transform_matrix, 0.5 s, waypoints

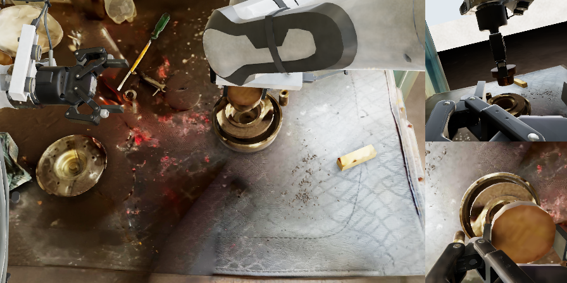R 512 34 165, 1 13 -99, 0 99 13, 70. L 492 254 219, -2 -100 0, -97 2 -24, 89. Camera 2 -1 852, 50 11 -86, 6 -99 -10
right matrix: -1.000 0.004 0.009 0.512 0.005 0.991 0.134 0.034 -0.008 0.134 -0.991 0.165; gripper: 0.070
left matrix: -0.238 -0.971 -0.018 0.492 0.007 0.017 -1.000 0.254 0.971 -0.238 0.003 0.219; gripper: 0.089

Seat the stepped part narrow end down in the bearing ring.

right matrix: -1.000 0.014 0.001 0.533 0.014 1.000 -0.004 0.034 -0.001 -0.004 -1.000 0.124; gripper: 0.030
left matrix: -0.251 -0.968 -0.020 0.492 0.009 0.018 -1.000 0.255 0.968 -0.251 0.004 0.219
